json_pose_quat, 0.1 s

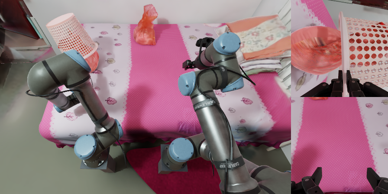R 371 -311 969, 50 1 -87, -2 -100 -2, 88. L 625 441 762, 96 24 -17, 10 28 96, 10. Camera -195 -45 1527, 56 -1 -83, 2 -100 3
{"right": {"position": [0.371, -0.311, 0.969], "rotation": [0.008, -0.966, 0.010, -0.258], "gripper": 0.088}, "left": {"position": [0.625, 0.441, 0.762], "rotation": [0.456, 0.391, 0.656, 0.457], "gripper": 0.010}}

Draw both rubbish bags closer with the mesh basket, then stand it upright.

{"left": {"position": [0.635, 0.455, 0.808], "rotation": [0.459, 0.388, 0.637, 0.483], "gripper": 0.000}}
